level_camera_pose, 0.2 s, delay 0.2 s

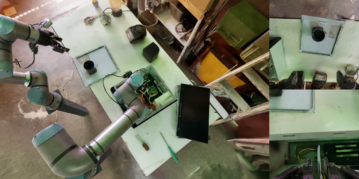R -18 987 321, -10 98 20, 88 -1 48, 30. L -426 717 496, 40 87 28, -59 1 81, 87. Camera 1158, 0 96 28, 100 0 0
R496747330490598520588499548030 L393679374540587528441501581087

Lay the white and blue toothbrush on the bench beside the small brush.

R494748333490597520588499548030
